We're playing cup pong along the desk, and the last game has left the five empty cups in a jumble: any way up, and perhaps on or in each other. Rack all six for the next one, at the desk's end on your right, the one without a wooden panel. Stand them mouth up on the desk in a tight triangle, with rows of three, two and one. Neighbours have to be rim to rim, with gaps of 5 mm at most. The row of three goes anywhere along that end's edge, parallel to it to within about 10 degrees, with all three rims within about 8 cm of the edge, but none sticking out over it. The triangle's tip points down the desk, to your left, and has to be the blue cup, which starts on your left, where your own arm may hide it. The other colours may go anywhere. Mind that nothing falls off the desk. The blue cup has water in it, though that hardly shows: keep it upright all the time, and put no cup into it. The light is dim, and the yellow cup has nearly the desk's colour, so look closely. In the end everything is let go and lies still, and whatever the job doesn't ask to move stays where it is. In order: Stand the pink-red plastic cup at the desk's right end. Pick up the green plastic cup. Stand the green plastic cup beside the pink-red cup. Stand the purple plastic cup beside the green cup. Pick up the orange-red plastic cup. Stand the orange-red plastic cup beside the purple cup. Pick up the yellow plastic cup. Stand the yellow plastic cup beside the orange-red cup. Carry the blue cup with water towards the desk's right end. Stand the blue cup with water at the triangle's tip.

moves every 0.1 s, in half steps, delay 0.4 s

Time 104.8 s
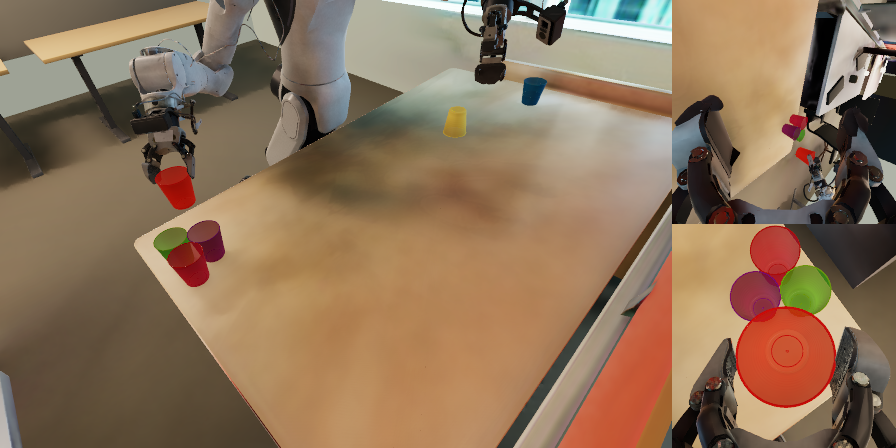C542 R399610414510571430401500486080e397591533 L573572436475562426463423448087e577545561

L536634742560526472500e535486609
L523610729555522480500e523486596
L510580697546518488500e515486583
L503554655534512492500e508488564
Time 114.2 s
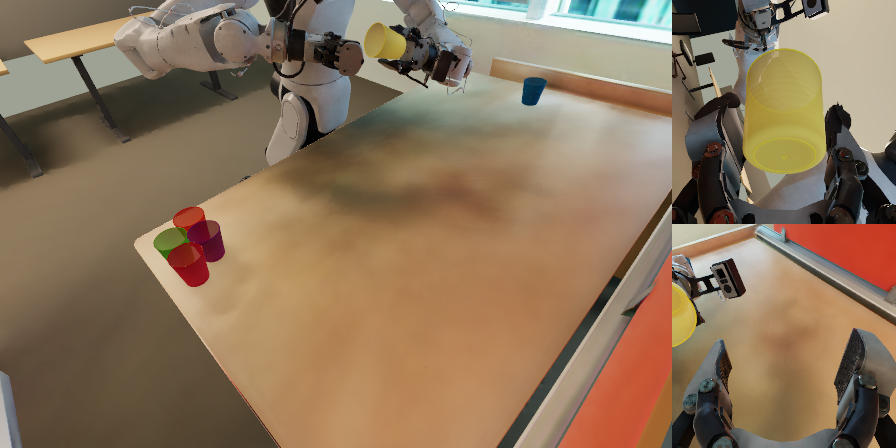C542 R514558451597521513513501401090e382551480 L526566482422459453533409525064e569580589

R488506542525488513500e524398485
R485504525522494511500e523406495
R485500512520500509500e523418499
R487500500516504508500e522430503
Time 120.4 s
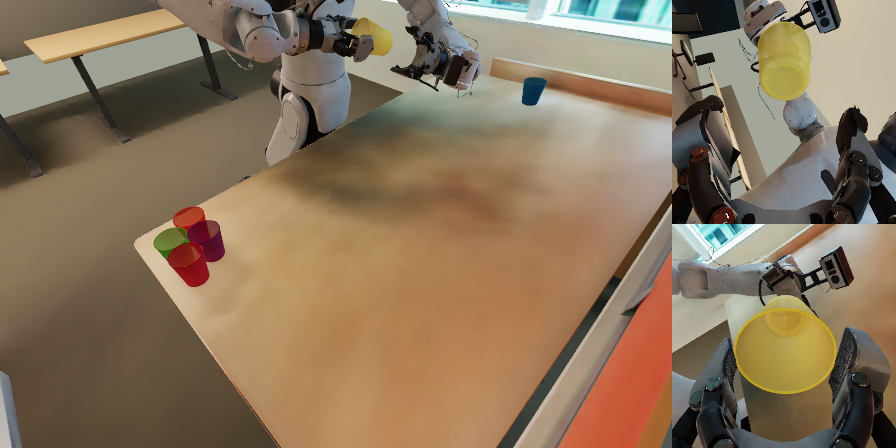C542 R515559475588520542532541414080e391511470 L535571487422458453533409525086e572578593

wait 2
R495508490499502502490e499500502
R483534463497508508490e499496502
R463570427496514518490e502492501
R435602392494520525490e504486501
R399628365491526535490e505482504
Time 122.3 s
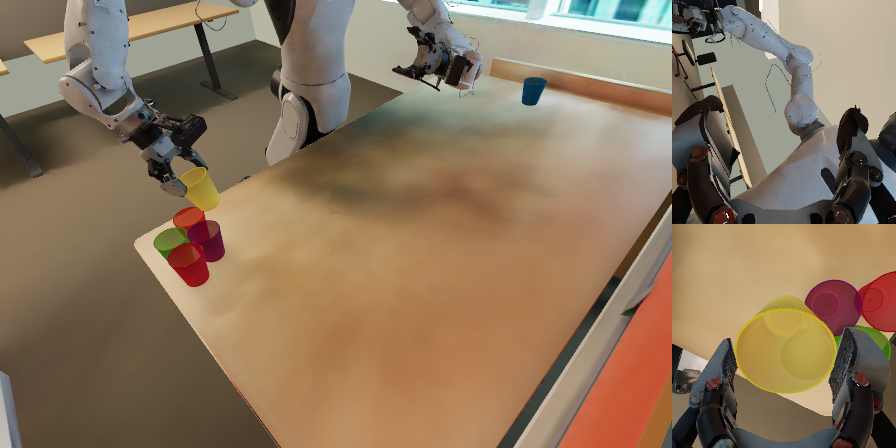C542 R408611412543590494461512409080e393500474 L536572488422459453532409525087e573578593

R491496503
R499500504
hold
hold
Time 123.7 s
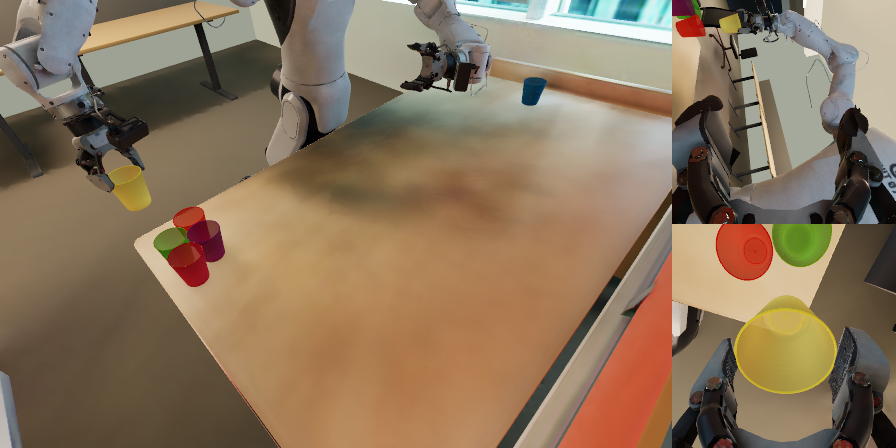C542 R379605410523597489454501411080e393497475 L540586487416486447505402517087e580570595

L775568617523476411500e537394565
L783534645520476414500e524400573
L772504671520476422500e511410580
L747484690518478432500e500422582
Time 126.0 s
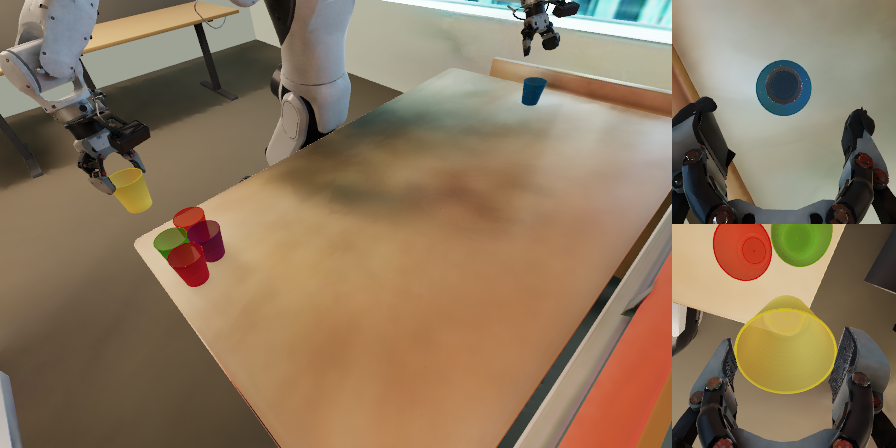C542 R379607410523597489454500411080e393499475 L667613573518586453408499462095e591524633

R504554499 L501540496
R504554501 L501540496
R504554501e496542488 L501540496
R506552500e495542490 L502542494
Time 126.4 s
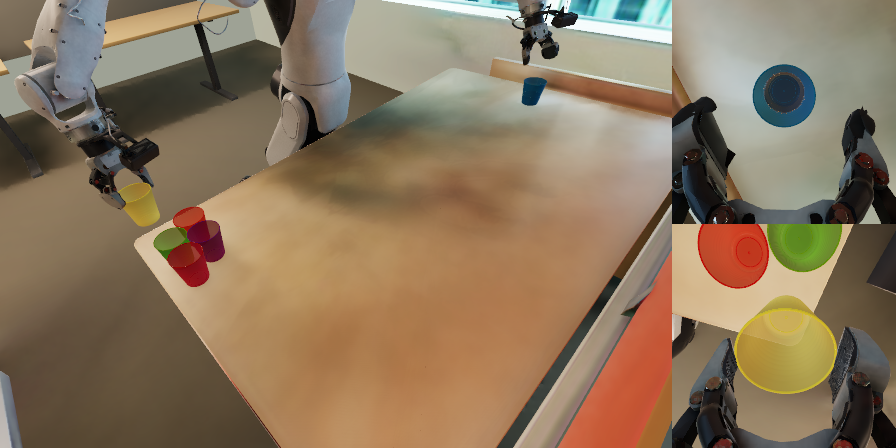C542 R379618410523597489454500411080e391505473 L668621571519586453408499462095e593526628

R506552500 L502542494
R509546499 L501540496
R511540497 L501538496
R510532495 L501532496
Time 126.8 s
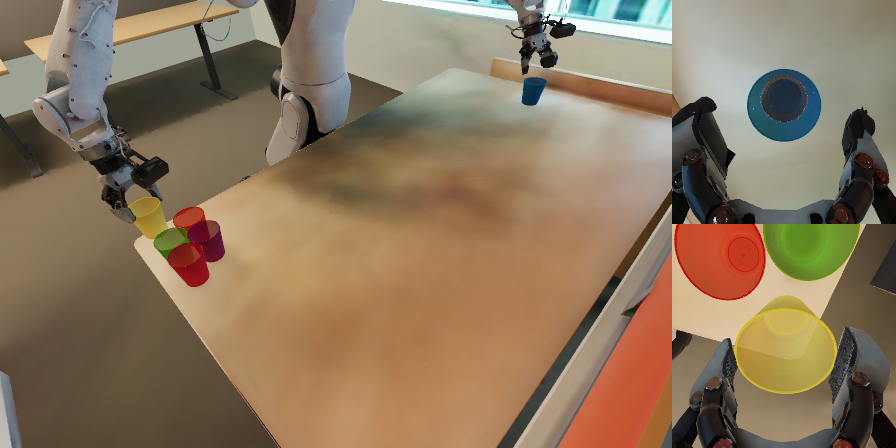C542 R380629409523597489454500411080e389514471 L669629570519586453408499462095e594531622

R508526496 L501526496
R505518497 L501516496
R503512499 L501512498
R500508500500498500514 L501506498500500500493
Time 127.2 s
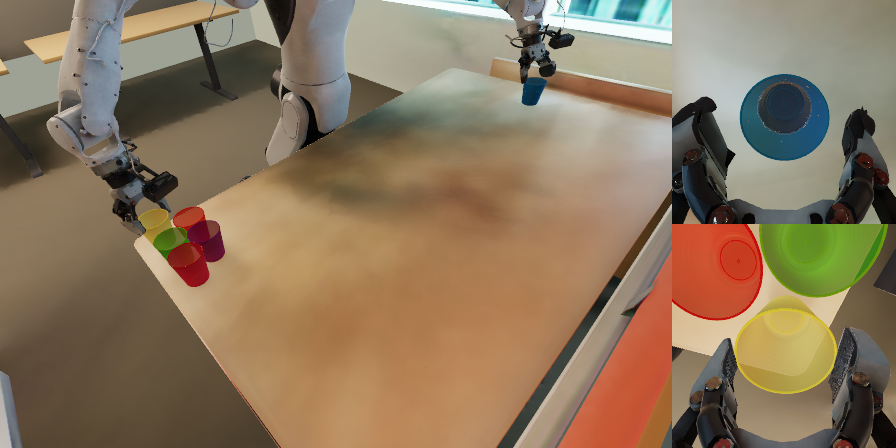C542 R382637409522597489454501411080e387520471 L669636569518586453408499462095e595536617

R500504500500498500511 L501502498500500500493
R501502503501500498508 L499500496500500500486
L499500497500500500486
L499500497500500500486
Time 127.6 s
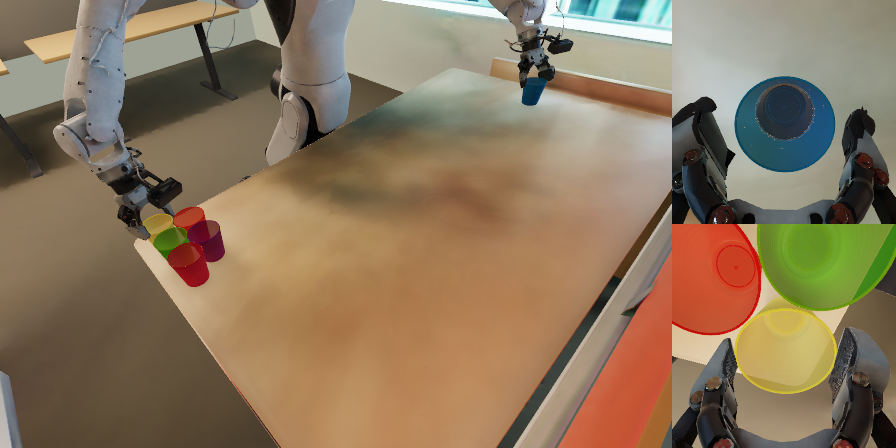C542 R383640409522597489454500411082e386523471 L669638569518587454408499462093e595538615

L499500497500500500486
L501500498500500500493
L500500500500500500493
R497486501 L500488500500500500493
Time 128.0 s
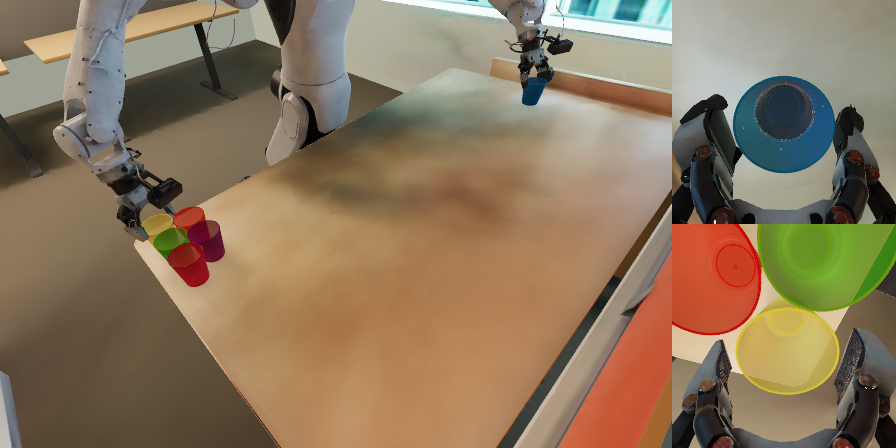C542 R383640409523597489455501411090e386524471 L669639568518587454408499462081e595538615

R496470501 L500476500
R493438502 L504448501
R492414506 L504430501
R506404502499506502500 L505418497
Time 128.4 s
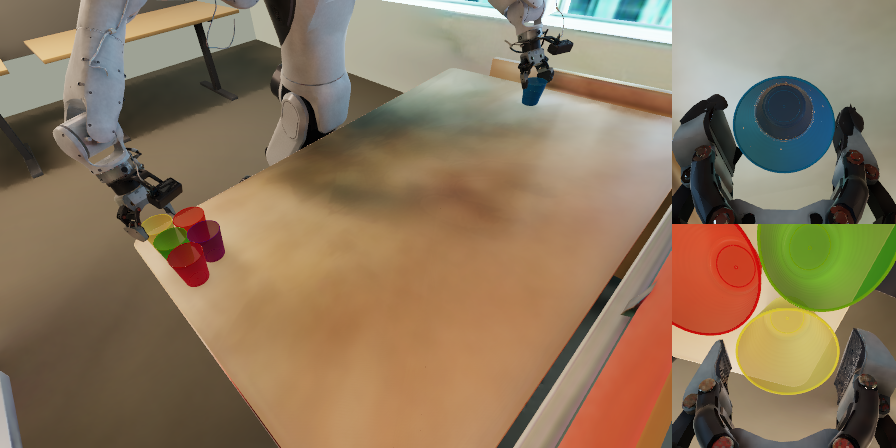C542 R383640409523597489454501411090e386523471 L669638568518587454408499462081e595537615

R525408502497514501500 L504418495
R546428503496518499500e544416508 L504440495
R553444505496520499500 L504462495
R552458509496520499500 L501478498
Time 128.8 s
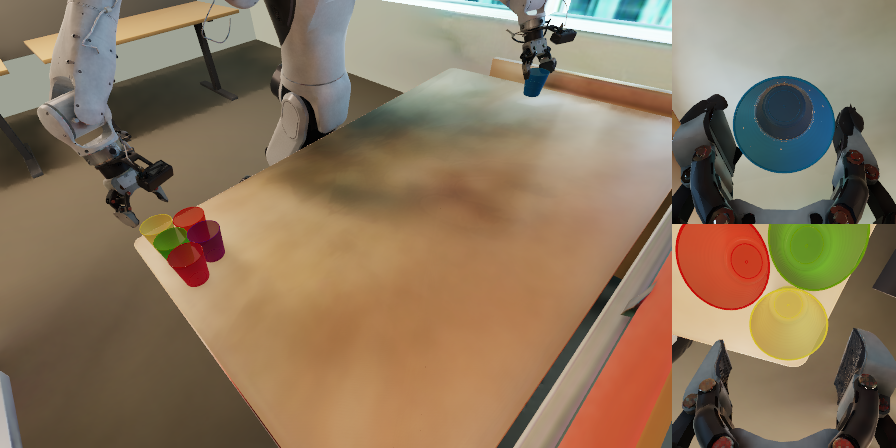C542 R382627410524597489453501412090e390512471 L669629569518587454408499462081e595531620

R554458508496520499500 L502486501
R559456505497522497500 L502492501
R563456502495522496500
R561458501494522498500
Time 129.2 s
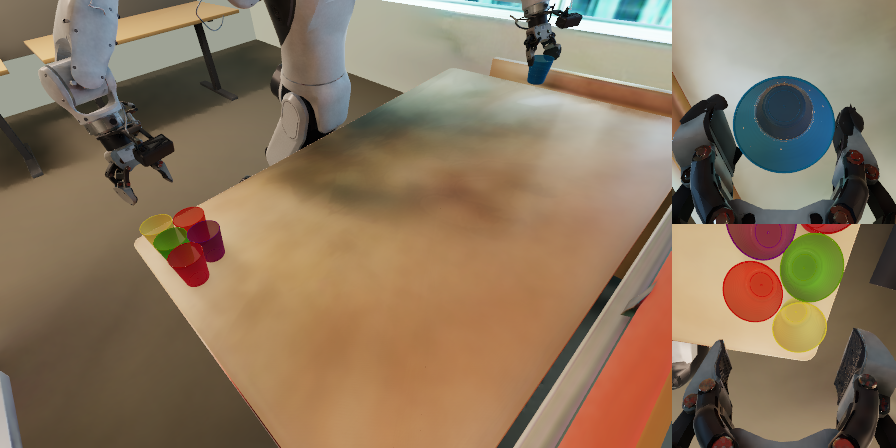C542 R391613409523596482441499419090e398496473 L669619568518587454408499462081e594526625

R562456504495522496500
R562456504495520496500
R562456504495520496500
R564456504495520496500
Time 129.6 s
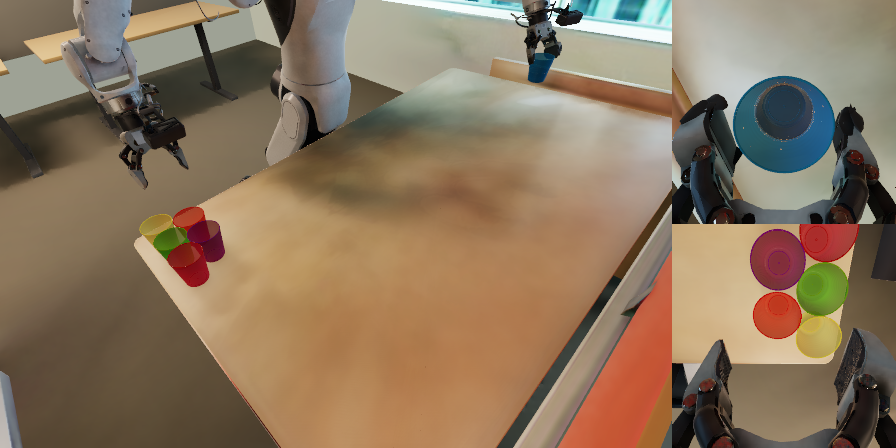C542 R402605410521595475428498430090e405486476 L669618568518587454408499462081e593525626

R562456504494520498500
R563456502496522499500
R565456502497522497500
R563456502495520496500
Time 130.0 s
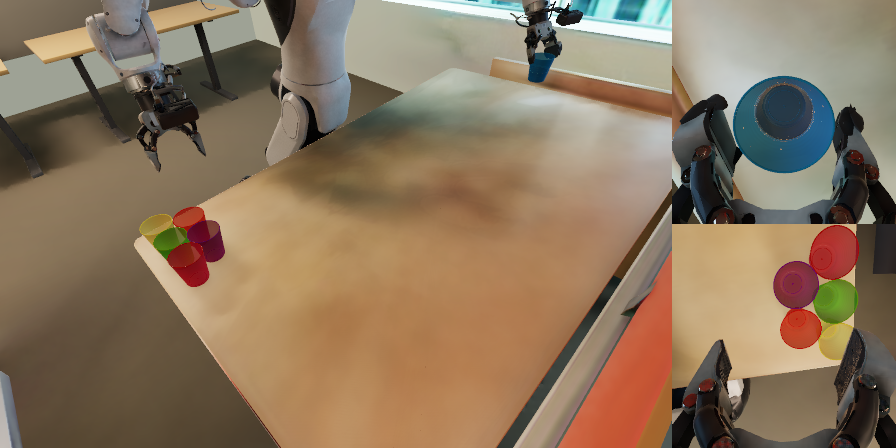C542 R415596410519593468417498445090e412477482 L669617568518587454408499462081e593525626

R537474504496510499500
R532478504496508499500
R533476503496514499500
R537472502497512497500
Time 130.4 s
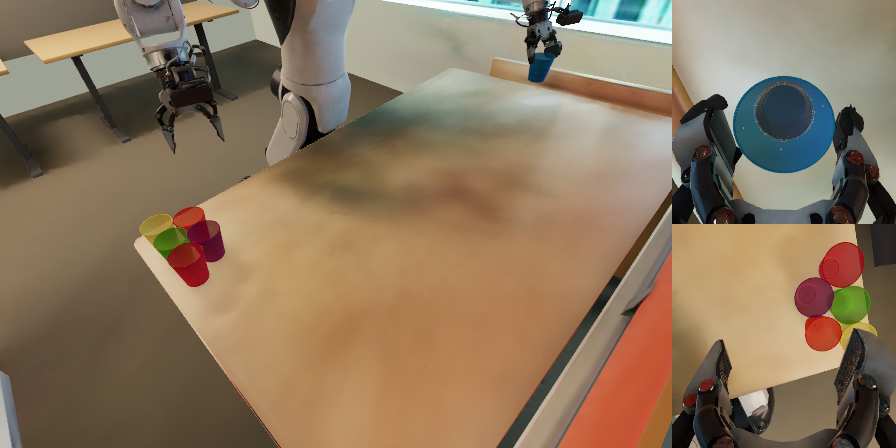C542 R426588410515592463409498458090e416471487 L669617568518587454408499462081e593525626

R531478502498508499500
R525484502498506499500
R518488502498506499500
R514490503
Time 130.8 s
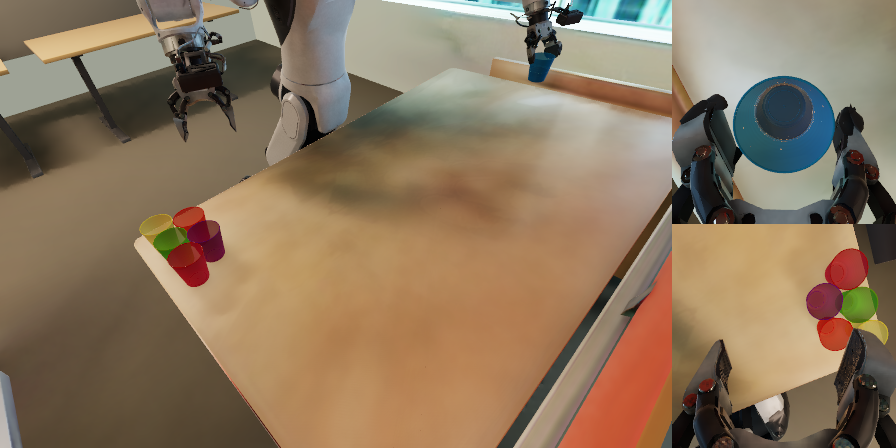C542 R433583410512590459406498467090e419468491 L669617568518587454408499462081e593525626

R514490503500504500500
R512490502
R510490501498504499500
R510490501
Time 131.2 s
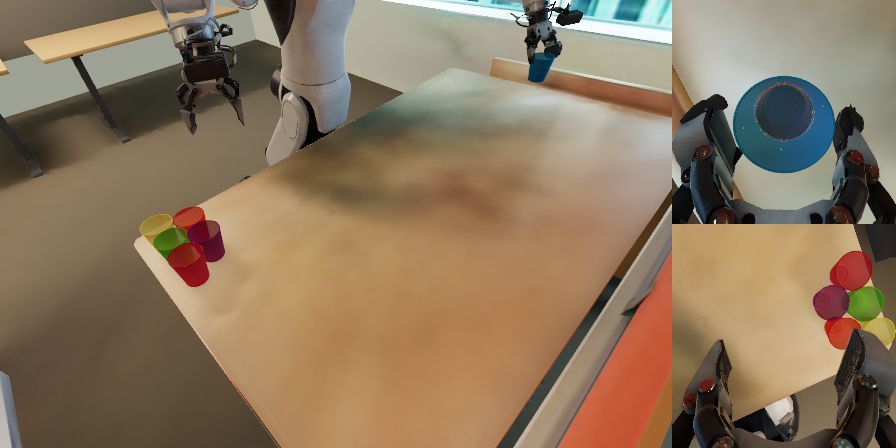C542 R437580410511590457404498472090e421467493 L669617568518587454408499462081e593525626

R510492501500504500500
R506494500
R503498499
R500500500
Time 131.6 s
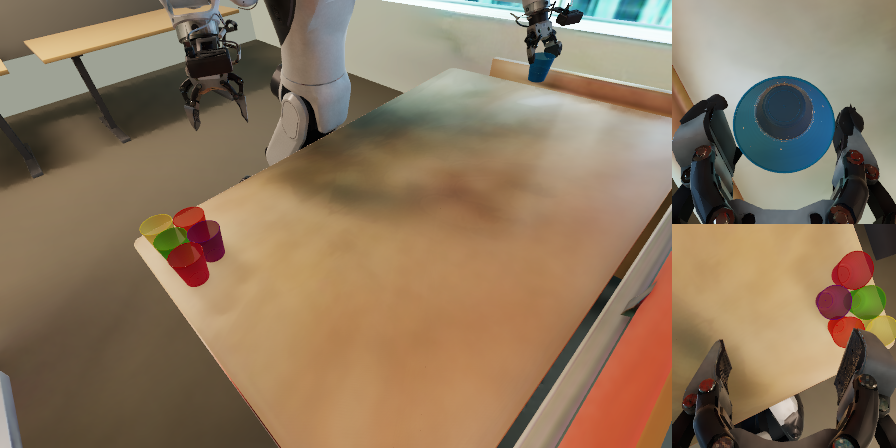C542 R439579410510589456403498475090e422466494 L669617568518587454408499462081e593525626

hold
hold
hold
L496500486500502500490e502500494
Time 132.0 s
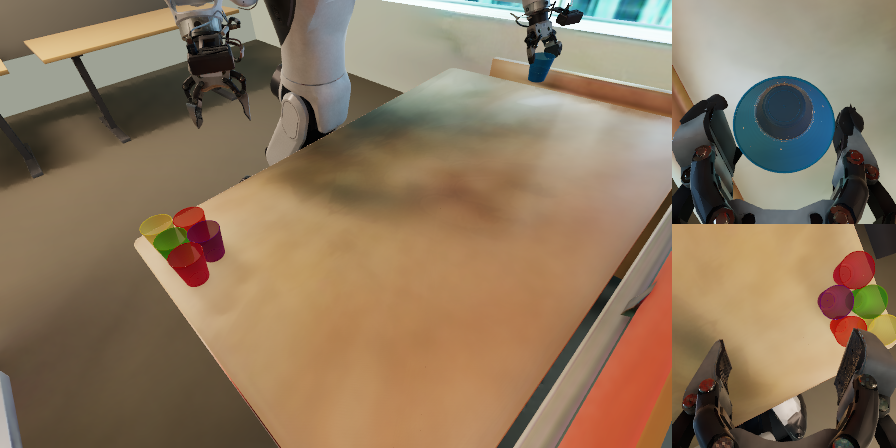C542 R440578410509589456403498476090e423466494 L669617568518587454408499462081e593525626

L485502451500510500490e506500477
L463504397500522500490e511500453
L437508346500532500490e515500429
L408508309498540499490e514498408
L375510286498548499490e509498391
L341514276500554500490e501500376
L304516277500558500490e490500366
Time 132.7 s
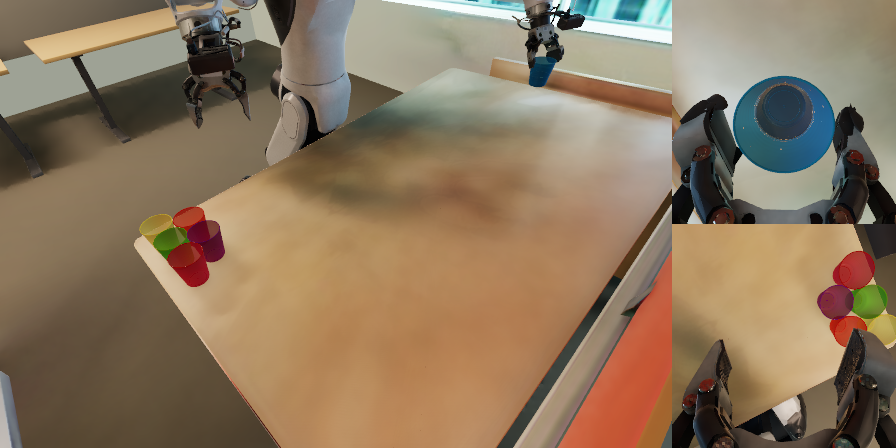C542 R440578410509589456403498476090e423466494 L665618555514587453405499470081e595525620

L270516286499560502490e475500361
L243516309501562503490e460500360
L226518341502564501490e446502364
L215518374500562500490e435500373
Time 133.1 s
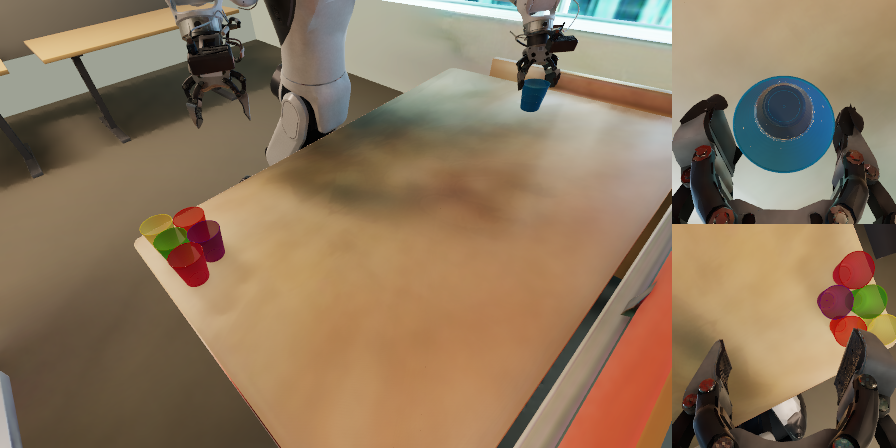C542 R440578410509589456403498476090e423466494 L633620508496586450400500508081e595525595

L216518410499560502490e427500385
L229518446501556503490e422502400
L255518475502550501490e423502415
L284514496500544500490e428500432
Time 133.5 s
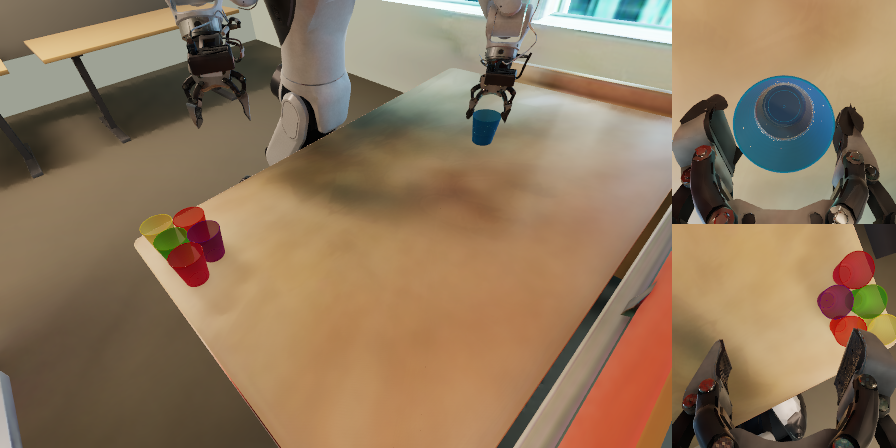C542 R440578410509589456403498476090e423466494 L587623477478587456410500545081e587525571

L322510508499536502490e437500448
L371508514502528501490e451500463
L427508511500516500490e469502479
L471504505500506500490e488500492
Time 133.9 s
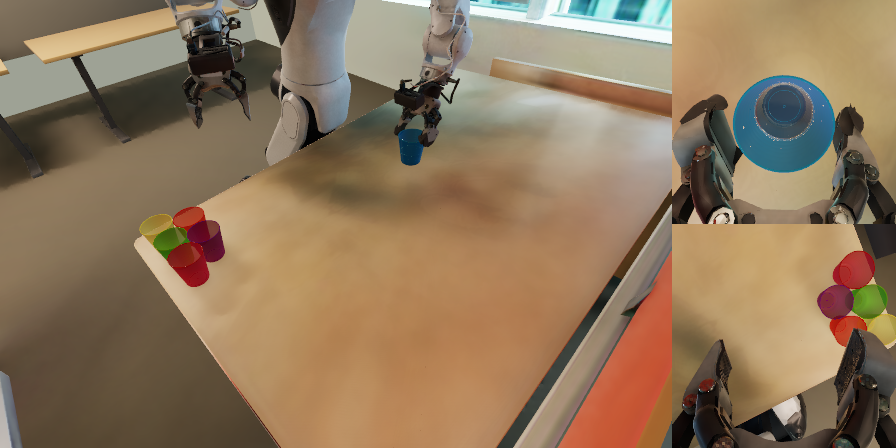C542 R440578410509589456403498476090e423466494 L535626467462587467433499574081e573526552

L495502503
hold
hold
hold
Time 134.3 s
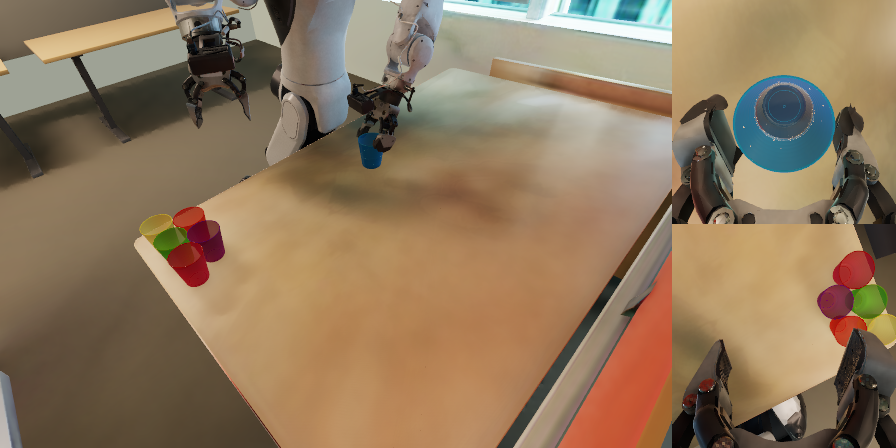C542 R440578410509589456403498476090e423466494 L513628469457586474446498584081e564526545

L499510502
L499520502
L499536502
L497544501
L497540501
L497532501
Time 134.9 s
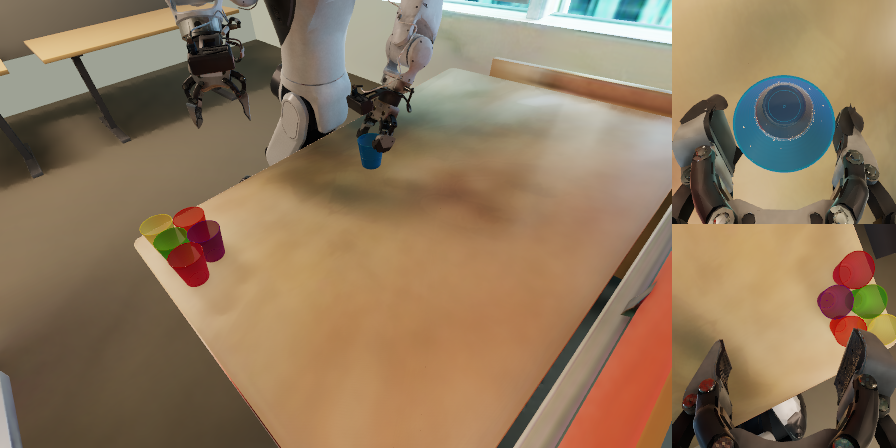C542 R440578410509589456403498476090e423466494 L513629469457586474446499584081e564526545

L500522500
L499518502
L498510499500500500514
L497504501500500500511
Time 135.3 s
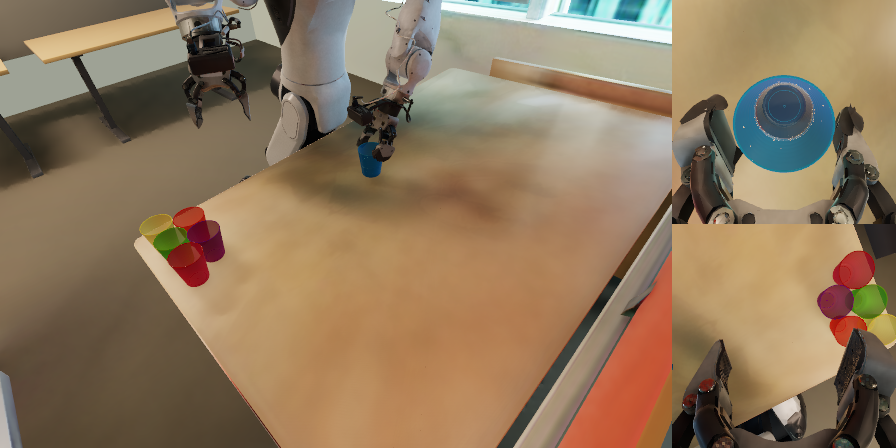C542 R440578410509589456403498476090e423466494 L513636469457586474446499584081e562532544

L498500499500500500508
hold
Le505508504
Le505508504
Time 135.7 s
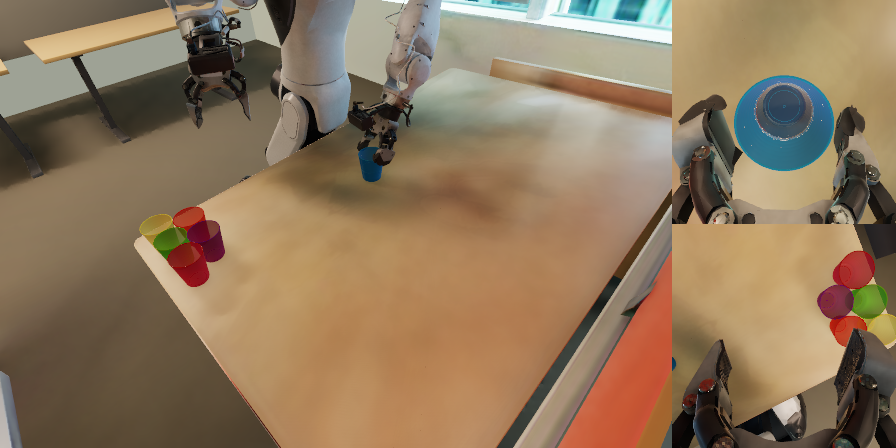C542 R440578410509589456403498476090e423466494 L513639469457586474446498584086e561533544

L503488503
L509472505
L516438508
L520414511
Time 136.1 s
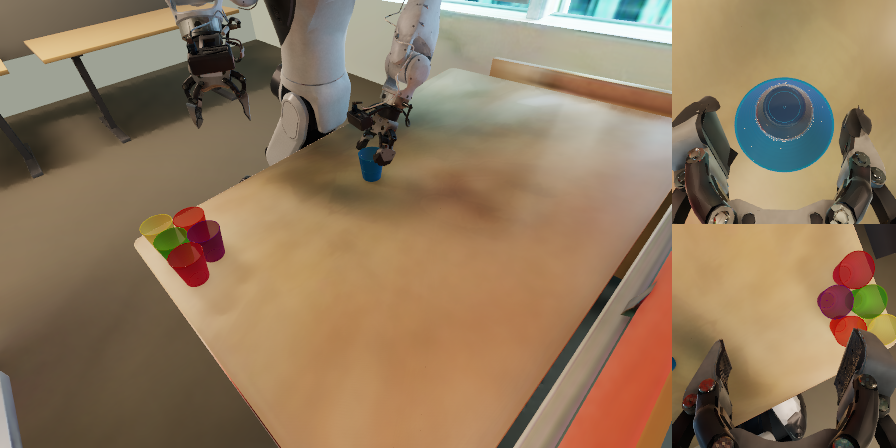C542 R440578410509589456403498476090e423466494 L512638469457587474446499584091e562533544

L530404516498496499500
L536406525498490499500
L550418540499482497500
L559426551499476497500
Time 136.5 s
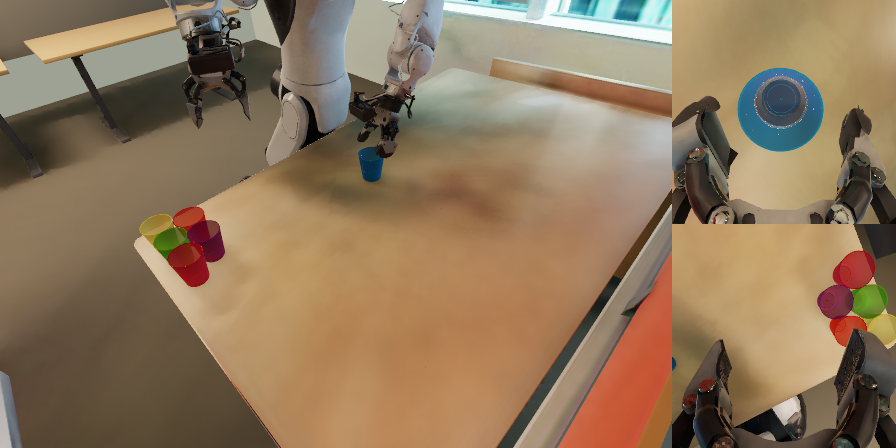C542 R440578410509589456403498476090e423466494 L515628471457586474446498584091e567526548

L565432559500474500500
L564434561500474500500
L566436562500474500500
L564436561500472500500
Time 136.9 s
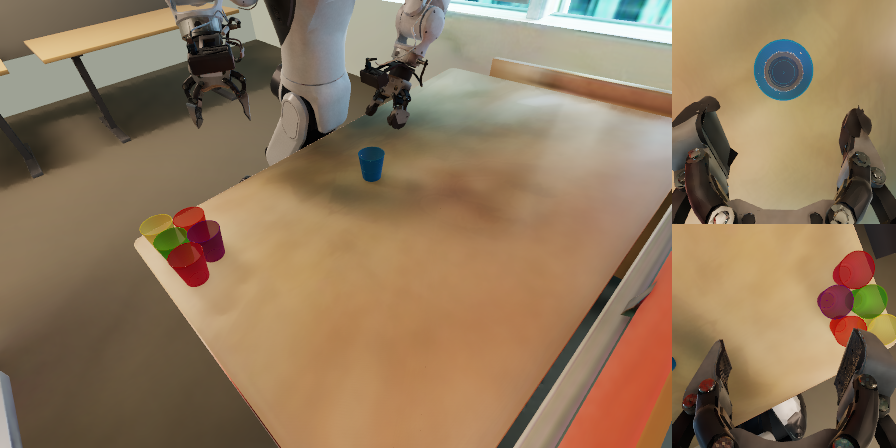C542 R440578410509589456403498476090e423466494 L525612478461587469435498576091e576512558

L566436560499472497500
L566434560499474497500
L566434560500472500500
L567434558498472499500
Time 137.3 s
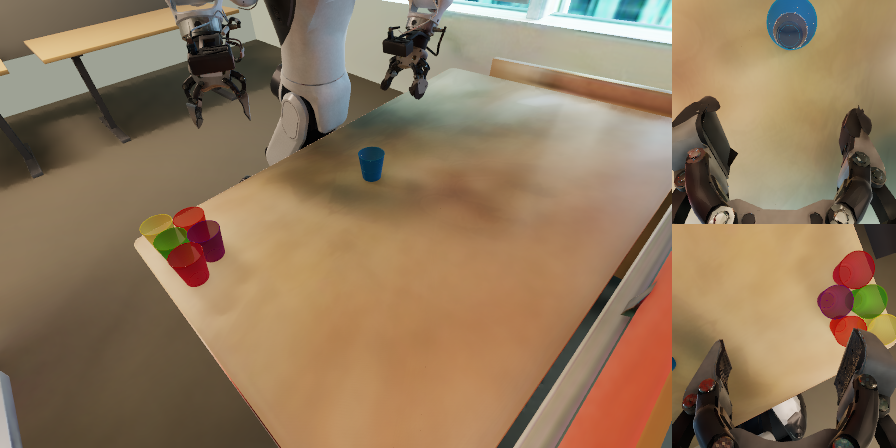C542 R440578410509589456403498476090e423466494 L538599490468586462421497561091e585501576

L563436557499474497500
L560438554499474497500
L544454538498482499500
L529468527498488499500
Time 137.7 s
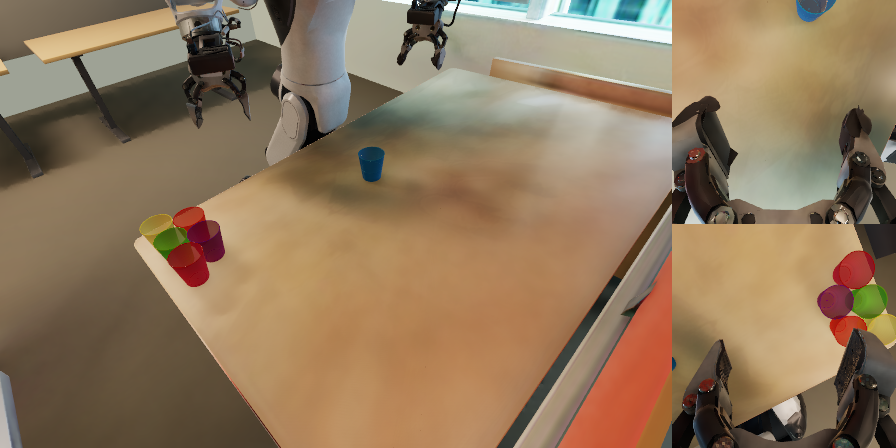C542 R440578410509589456403498476090e423466494 L550588501475587457411498546091e588495594

L513486513
L505494504
hold
hold
